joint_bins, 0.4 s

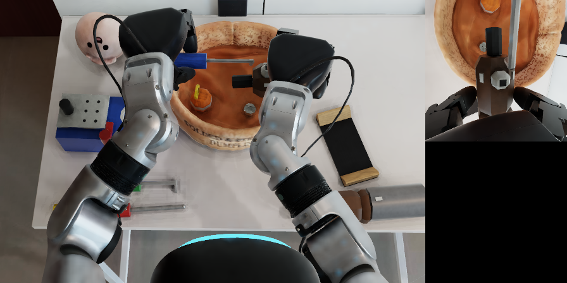R joints -50 -3 28 34 -79 49 24, 428 -74 116, 24 0 -97, 97 2 24, 49, tips -17 55 129, -18 113 126, -50 44 58. L joints -55 19 -33 15 47 46 -30, 426 72 167, 14 -33 -93, 98 -9 18, 21, tips 8 70 122, 10 97 128, 46 41 54. Camera 1 3 849, 40 4 -92, 3 -100 -3

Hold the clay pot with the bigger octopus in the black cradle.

128 128 128 128 128 128 128 5 128 128 128 128 128 128 128 128 128 124 112 121 134 136 143 130 16 128 128 128 128 128 128 128 128 128
